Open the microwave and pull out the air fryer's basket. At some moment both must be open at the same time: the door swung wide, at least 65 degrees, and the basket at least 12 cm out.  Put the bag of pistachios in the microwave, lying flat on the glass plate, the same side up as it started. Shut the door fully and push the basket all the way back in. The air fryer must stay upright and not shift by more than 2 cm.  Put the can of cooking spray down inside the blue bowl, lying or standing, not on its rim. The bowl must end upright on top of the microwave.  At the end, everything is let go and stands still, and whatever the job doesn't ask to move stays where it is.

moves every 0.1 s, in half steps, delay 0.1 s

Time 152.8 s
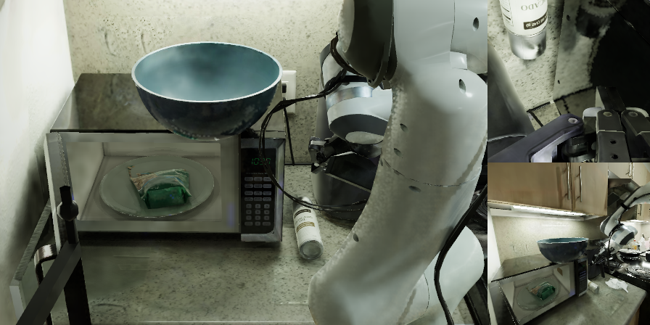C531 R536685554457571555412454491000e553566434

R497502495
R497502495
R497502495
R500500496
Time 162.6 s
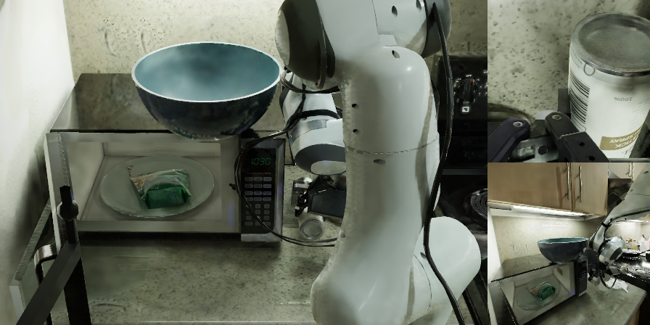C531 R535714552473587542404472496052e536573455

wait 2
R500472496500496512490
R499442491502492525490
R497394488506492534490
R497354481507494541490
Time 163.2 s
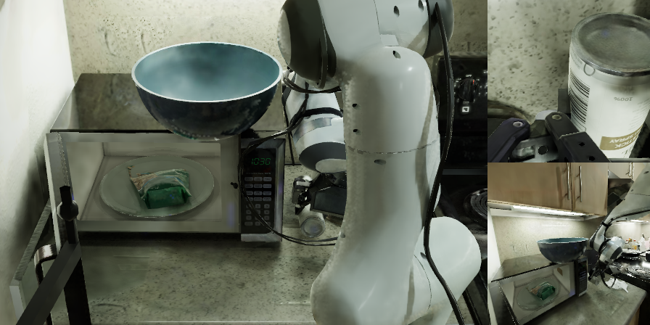C531 R535710553468585541406468493052e540572451

R492326472511498538490
R482314464513502535490
R474314460513502532490
R471318455514502529490
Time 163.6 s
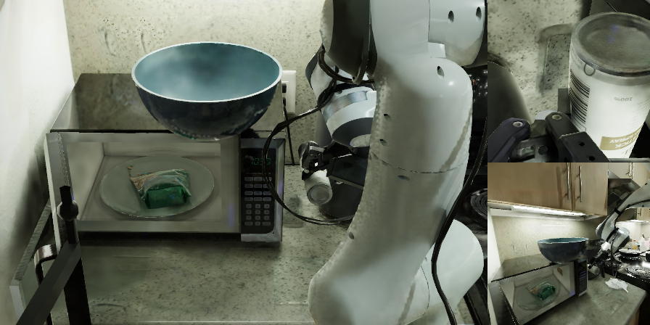C531 R537690555459579546410458491052e550567438

R473324455512502526490
R476328456512504526490
R477332458511504524490
R480336458511504521490
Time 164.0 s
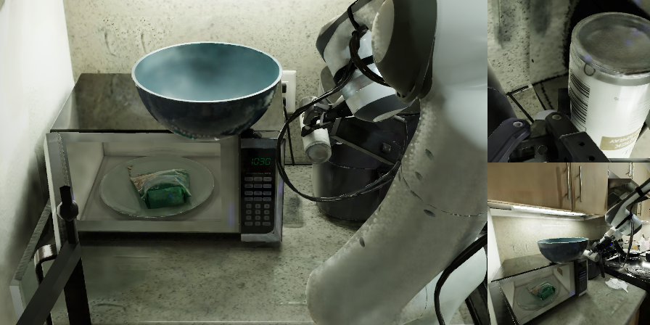C531 R535664553452570553414449490052e561566418

R481340460511502521490
R482342461510502520490
R484344465510502520490
R485342469509504518490
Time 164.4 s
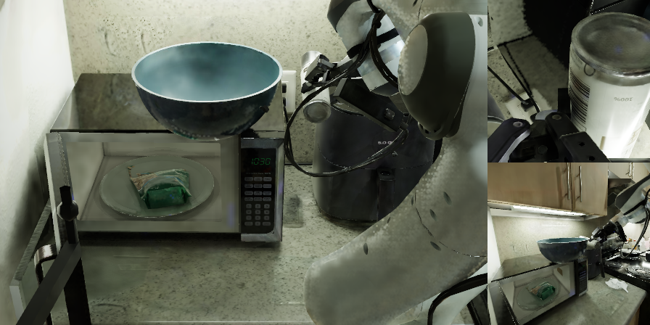C531 R534640551447561559419443487052e564569402

R469348475504500514490
R453354478500498507490
R413406487489492490490
R381456496478488474490
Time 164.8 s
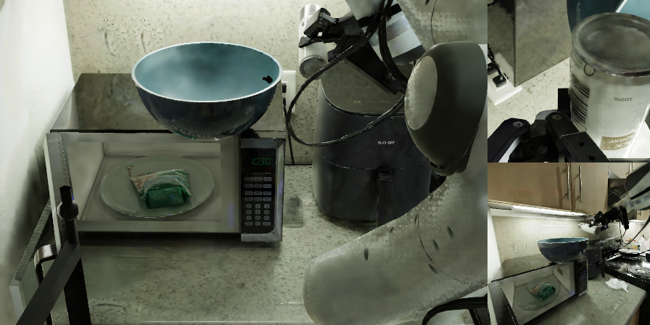C531 R528614549444555563422440483052e562571393

R357504504469484463490
R351534516463484457490
R354546525461484454490
R359546532462484453490
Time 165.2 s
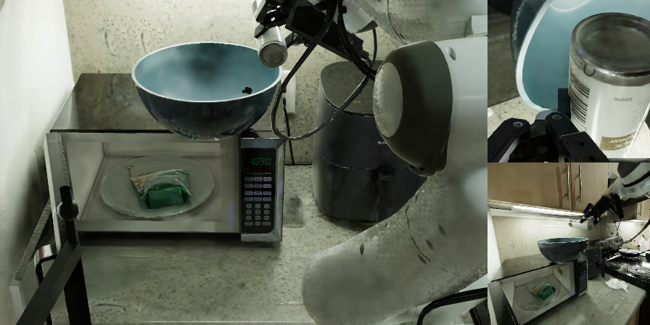C531 R508614547450570551414452482052e556569397

R376538533465486456490
R389530531468488461490
R432518527477494475490
R467508523484500486490
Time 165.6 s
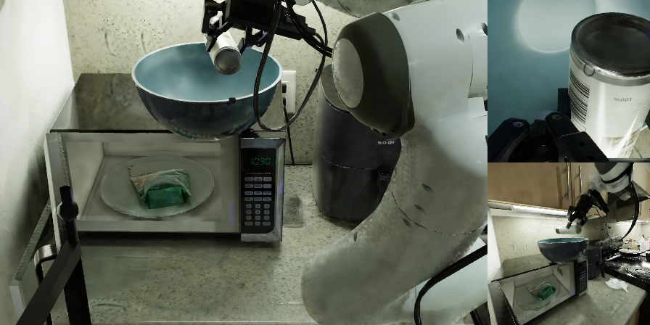C531 R486620550465587535407471479052e548566412

R495502515491504494490
R509500506492504495490
R508500497495504496490
R504500495495504496490
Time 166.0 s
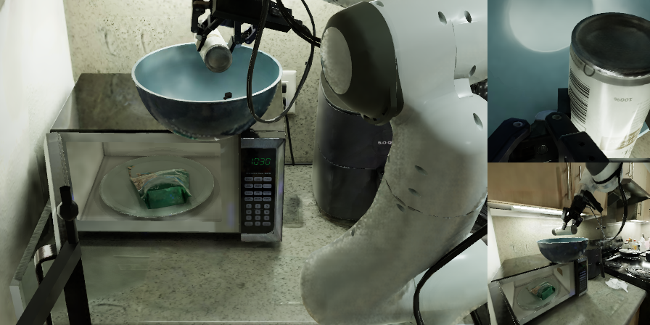C531 R485620552466588533406471479052e546565417

R501502494495502496490
R500502496
hold
hold
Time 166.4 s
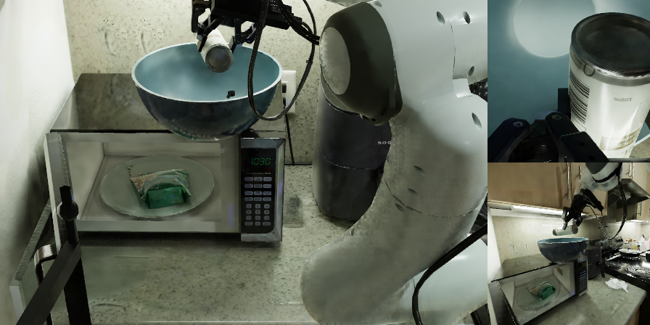C531 R486620551468589531406473481052e545565418

R499502503
hold
hold
hold
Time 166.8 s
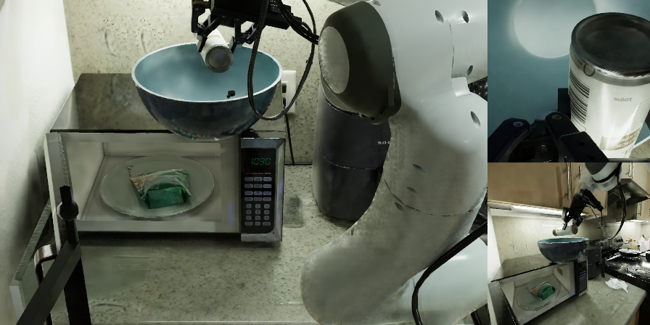C531 R486620552468590531406473481052e545565418

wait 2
R494530502
R489562502499502498490
R486594504
R485614507
R491618504
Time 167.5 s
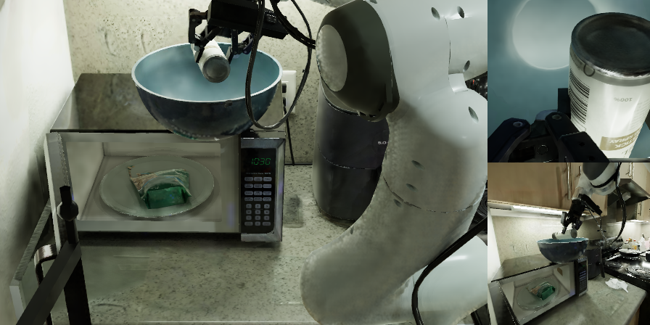C531 R484630552469591529405473482052e544565421

R494614502
R499590498
R498568497
R497550495
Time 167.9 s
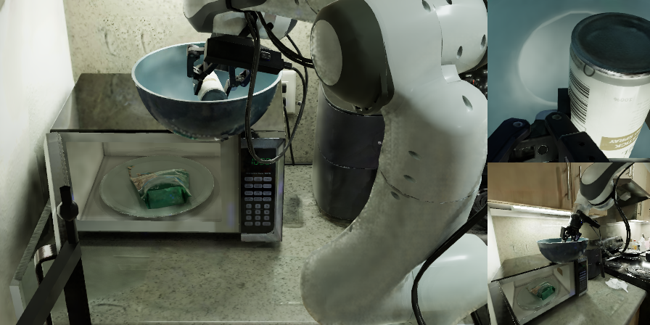C531 R483644553471591529405474483052e543565424

R496542493505498504490
R496530493505498504490
R496518493505498504490
R496510493505496504514
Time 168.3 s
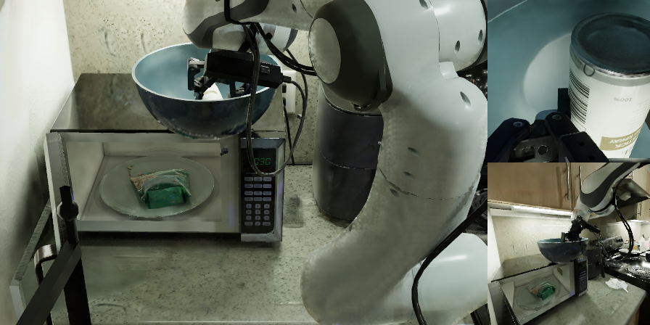C531 R483650553471591529405475484052e543565425

R497508495505496504512
R497508495505496504512
R497508495505496504506
R498510494
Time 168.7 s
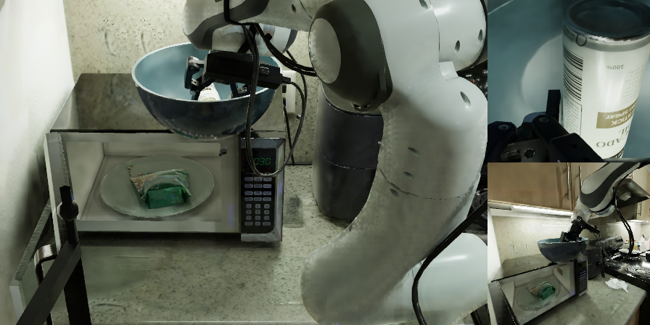C531 R483649553470591530405474483065e543565425

R502508492
R505504492
R504500495
R504496495
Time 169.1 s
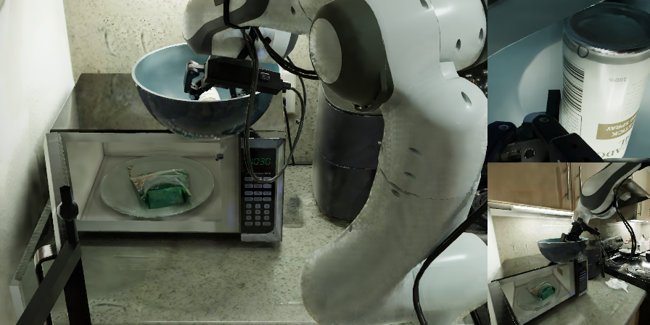C531 R483651552469590530405474482065e543565425

R501496497
R502496499
R500498500
hold
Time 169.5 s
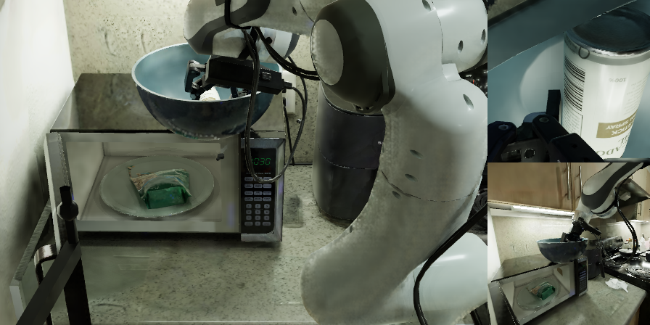C531 R483650552469590531405474482065e544565424

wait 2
R504468495
R510434489
R515394483
R519366478
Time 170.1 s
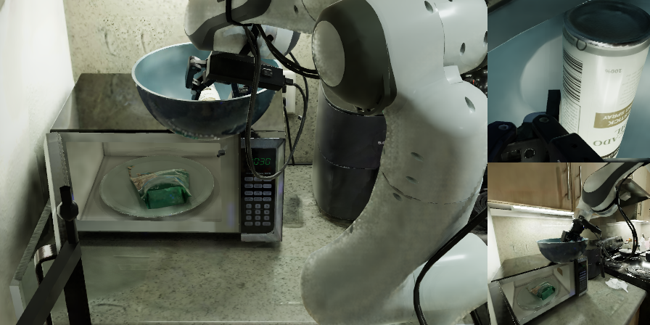C531 R484647552469590531405473481065e544565422

R499362458498502497500
R478370443498506494500
R436412420501510490460
R402448404501512487460
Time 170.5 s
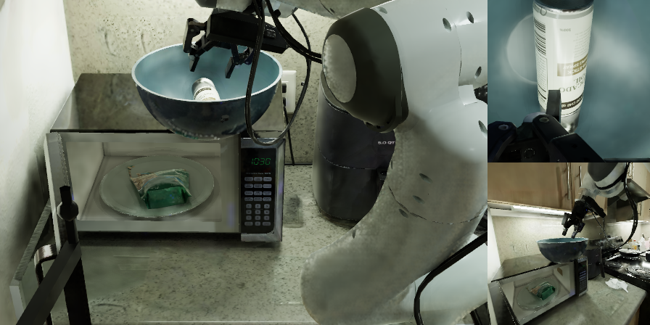C531 R481625544468589532406473480061e545566412

R380478392502512484460
R375494391504514483460
R378500393504514483460
R382500395505516485468
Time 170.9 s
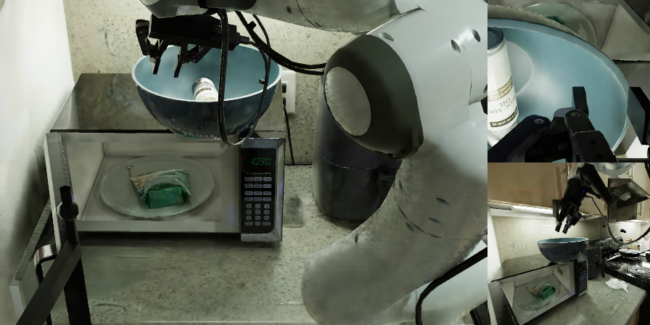C531 R459622526473590535404478482024e544567405

R386514400494514487477
R384526406485514491486
R386554419466512496500
R385576432451510498500
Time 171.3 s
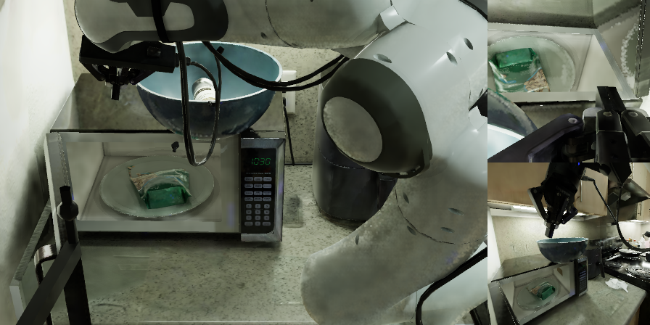C531 R443625510478592533403482486001e541568403

R379596442440508503500
R372604445432506506500
R367608441429506508500
R366608436429504508500
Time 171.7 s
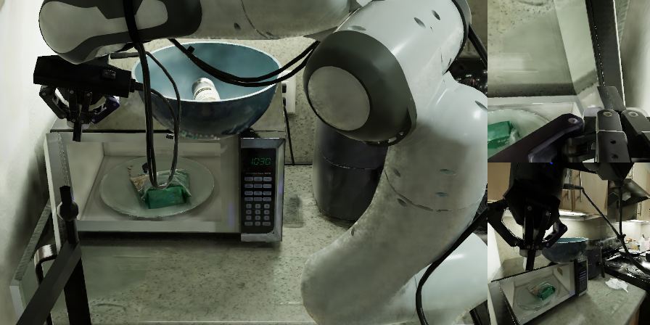C531 R426642497478597506403478493001e535567420

R381610441434504505500
R398610449442504502500
R424604463453504497500
R443596475463504495500
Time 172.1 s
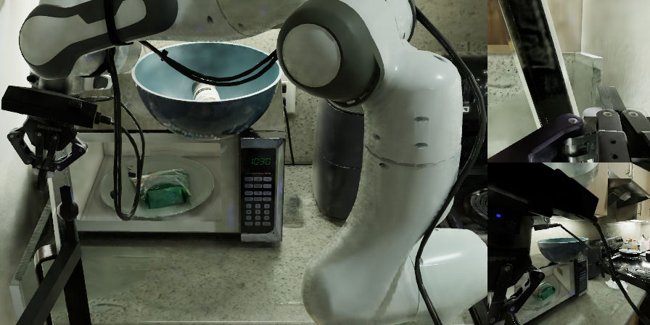C531 R413660488477595479403476499001e529570440

R460560490476504496500
R471528502489504498500
R479502511496506498500
R485490514502506499500
